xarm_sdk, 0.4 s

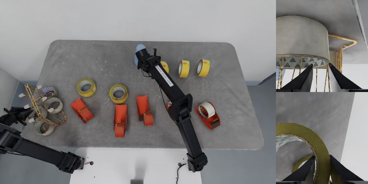R 561 -130 126, 60 -43 -67, 72 -6 69, 19. L 274 608 60, 67 -43 -60, 51 86 -5, 22. Camera 0 1 907, 42 -1 -91, 1 -100 1
right.set_servo_cartesian([560.9, -129.9, 125.8, 134.4, 16.0, 69.4])
right.set_gripper_position(185)
left.set_servo_cartesian([273.6, 608.0, 60.4, -175.3, 53.1, 153.1])
left.set_gripper_position(209)

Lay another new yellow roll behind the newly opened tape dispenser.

right.set_servo_cartesian([529.9, -104.8, 118.4, 146.0, 0.2, 65.6])
right.set_gripper_position(5)
left.set_servo_cartesian([257.3, 616.6, 79.8, -174.9, 52.2, 152.9])
